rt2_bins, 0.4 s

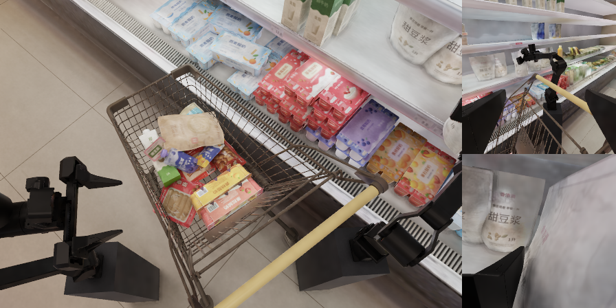R 279 -697 521, 79 -58 -18, -57 -81 15, 41. L 29 192 649, 7 -100 -1, -100 -7 -5, 82. Camera -151 3 1206, 44 -3 -90, -6 -100 0

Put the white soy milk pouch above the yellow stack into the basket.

0 114 138 132 132 140 123 255 128 128 128 128 128 128 14
